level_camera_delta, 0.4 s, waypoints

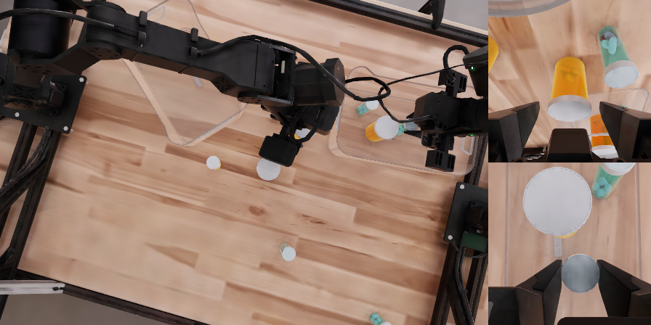R 331 663 122, -37 93 7, 19 0 98, 26. L 122 662 117, 45 87 -20, 40 0 92, 67. Camera 726, 1 100 7, 100 -1 0

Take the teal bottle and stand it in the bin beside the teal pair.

R499493500500500500522 L500501500500500499447
